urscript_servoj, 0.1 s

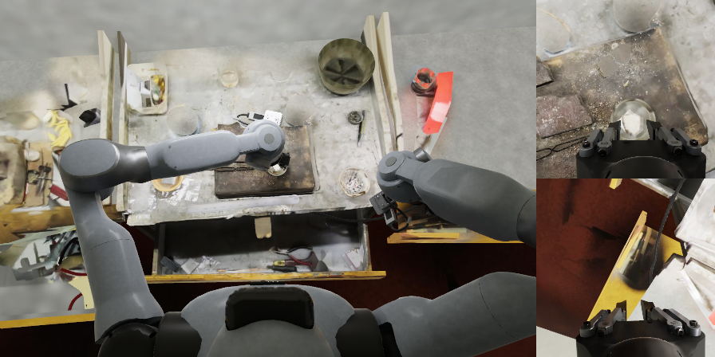R joints -84 -55 35 129 18 -28 -62, 319 -418 190, 7 -52 -85, 91 39 -16, 21. L joints 154 67 -109 -94 -153 27 -65, 484 -39 61, 20 -14 -97, -28 -96 8, 37. Camera 44 2 1150, 34 -1 -94, -3 -100 0
servoj([-1.4624, -0.9613, 0.6138, 2.2513, 0.3143, -0.4902, -1.0811]) # right
rq_move(197) # right
servoj([2.6868, 1.1752, -1.8969, -1.6458, -2.6789, 0.4791, -1.1321]) # left
rq_move(149) # left

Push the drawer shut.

servoj([2.6760, 1.1741, -1.9001, -1.6498, -2.6871, 0.4797, -1.1402]) # left
rq_move(147) # left
